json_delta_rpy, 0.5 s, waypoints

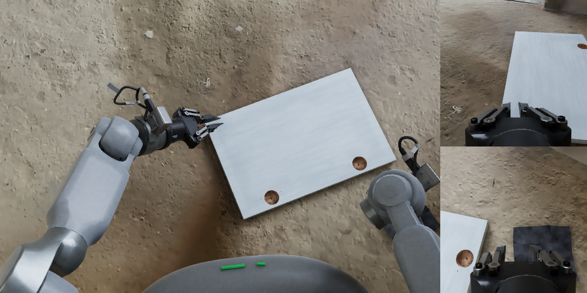R 348 -356 68, 21 -34 -91, -85 -52 0, 40. L 535 38 67, 33 -69 -64, -90 -43 0, 13. Camera 122 55 1253, 28 -1 -96, -5 -100 0

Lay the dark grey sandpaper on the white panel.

{"right": {"position": {"x": -2.1, "y": 2.0, "z": -20.9}, "rotation": {"roll": 0.1, "pitch": 0.0, "yaw": -0.1}, "grip": 0.41}, "left": {"position": {"x": 1.9, "y": -2.7, "z": -18.0}, "rotation": {"roll": 0.1, "pitch": -0.1, "yaw": 0.0}, "grip": 0.12}}
